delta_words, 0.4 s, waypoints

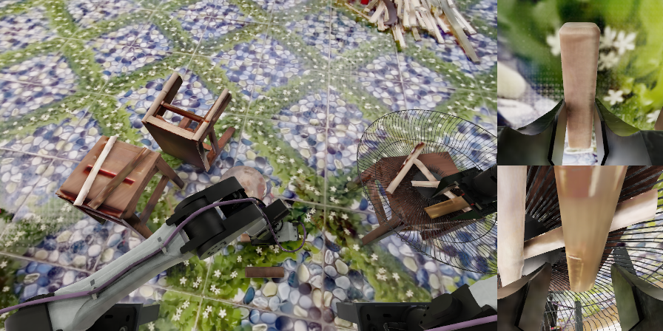R 552 604 201, 3 100 -9, 30 -9 -95, 65. L 45 855 161, 29 96 -2, 1 -2 -100, 28. Camera 875, 0 88 47, 100 0 0

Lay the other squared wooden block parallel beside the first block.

R right 0 close 40 L away 1 tipaway 1 open 27
